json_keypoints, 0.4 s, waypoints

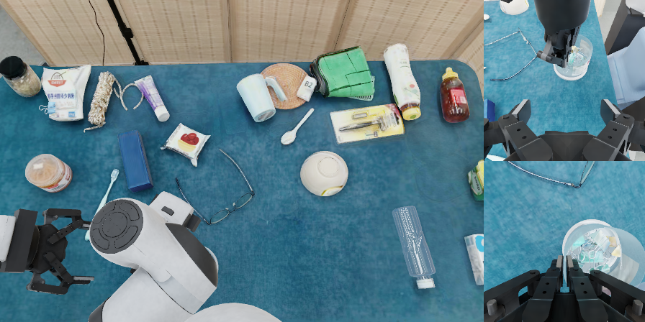R 307 154 86, 0 0 -100, -40 -92 0, 4. L 289 287 164, 6 -67 -74, -99 -10 0, 85. Camera 242 -13 828, 36 5 -93, 10 -100 -2
{"right": {"points": [306.4, 154.2, 205.8, 311.4, 164.9, 85.8, 301.8, 142.7, 85.8]}, "left": {"points": [281.0, 367.3, 252.8, 236.5, 281.8, 164.1, 340.9, 292.4, 163.6]}}

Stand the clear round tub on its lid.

{"right": {"points": [307.3, 155.3, 193.0, 311.7, 164.1, 73.0, 303.8, 145.8, 73.0]}, "left": {"points": [281.0, 367.3, 252.7, 236.4, 281.8, 164.1, 340.9, 292.3, 163.6]}}
